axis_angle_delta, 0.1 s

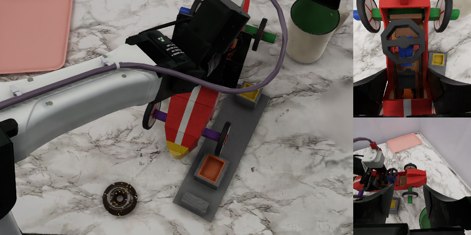R 455 -165 272, 32 94 -12, 94 -33 -6, 61. L 373 -20 128, 69 -22 -69, -32 -95 -2, 77. Camera 1 -1 697, 41 6 -91, 4 -100 -5

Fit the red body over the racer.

right position: 0.9 -0.8 -4.6; rotation: 0.04 -0.97 -0.22 4.4; gripper: 6.2
left position: 3.6 0.9 -0.3; rotation: 0.13 0.77 -0.62 4.8; gripper: 6.5
